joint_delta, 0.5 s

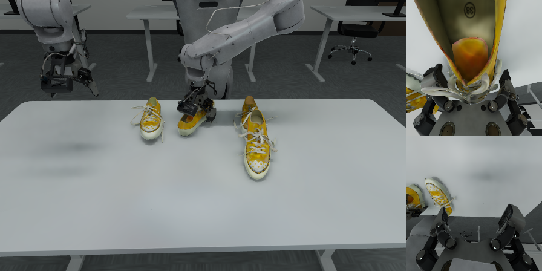R joints 22 -29 -22 -81 9 16 81, 448 -408 197, -1 0 -100, 5 -100 0, 119. L joints 5 -87 25 -89 -25 51 -43, 277 -37 17, 0 0 -100, -50 -86 0, 116. Camera 1121 -27 559, -80 1 -60, 1 100 1

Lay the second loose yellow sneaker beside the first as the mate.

R500500500500500500500501 L478509489474494512486501
